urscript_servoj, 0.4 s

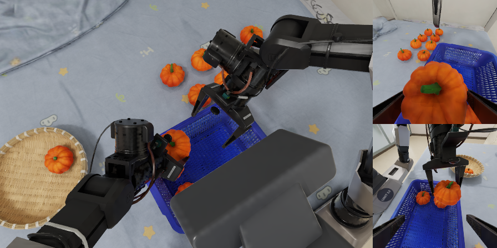R joints 29 100 -95 55 24 -69, 308 -104 237, -8 56 -83, 99 15 1, 94. L joints -45 107 -78 13 -5 30, 329 -13 175, 20 -60 -78, -94 -33 1, 76. Camera 176 46 747, 31 -20 -93, -54 -84 0
servoj([0.5127, 1.7434, -1.6525, 0.9652, 0.4130, -1.2047]) # right
rq_move(2) # right
servoj([-0.7845, 1.8658, -1.3663, 0.2207, -0.0880, 0.5279]) # left
rq_move(49) # left

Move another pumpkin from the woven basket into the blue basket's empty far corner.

rq_move(0) # right
servoj([-0.8423, 1.9094, -1.4499, 0.2843, -0.1043, 0.5729]) # left
rq_move(156) # left
